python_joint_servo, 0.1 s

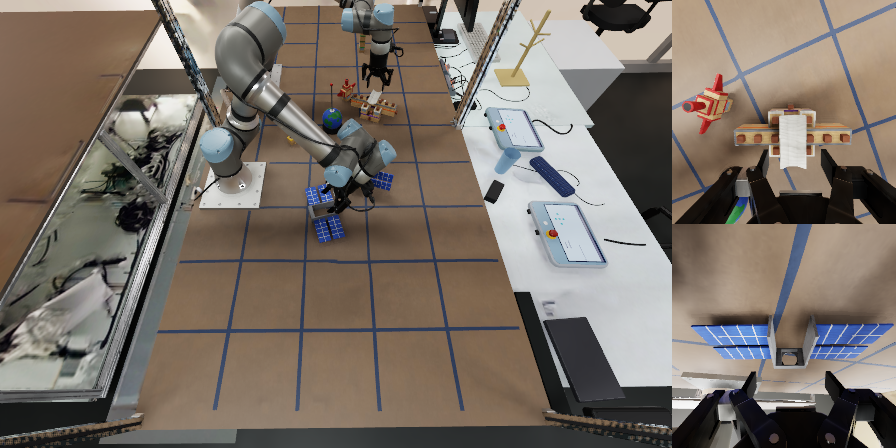R joints 68 -65 104 -92 -116 -28, 387 -518 74, -68 -18 -71, 26 -97 0, 88. L joints -105 -119 -83 -67 90 -83, 615 68 151, 1 1 -100, 92 -38 1, 68. Camera 434 -1131 991, -1 49 -87, 100 -1 -1
right.servo_j([1.184, -1.135, 1.823, -1.605, -2.026, -0.496])
right.gripper.move(0.088)
left.servo_j([-1.833, -2.084, -1.454, -1.161, 1.571, -1.445])
left.gripper.move(0.068)

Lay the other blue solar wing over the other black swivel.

right.servo_j([1.184, -1.132, 1.827, -1.605, -2.027, -0.493])
